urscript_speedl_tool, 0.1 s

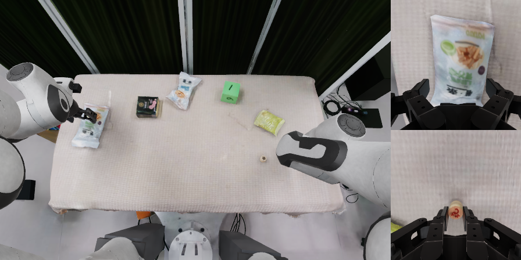R 386 804 192, 0 100 0, -5 0 -100, 22. L -452 784 335, 1 100 0, 100 -1 -4, 85. Camera 853, 0 94 35, 100 0 0

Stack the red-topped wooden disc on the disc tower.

speedl(in_tool([-0.004, 0.003, 0.008, 0.00, 0.00, 0.00]), a=5) # right
rq_move(220) # right
speedl(in_tool([0.000, 0.000, 0.000, 0.00, 0.00, 0.00]), a=5) # left
rq_move(0) # left
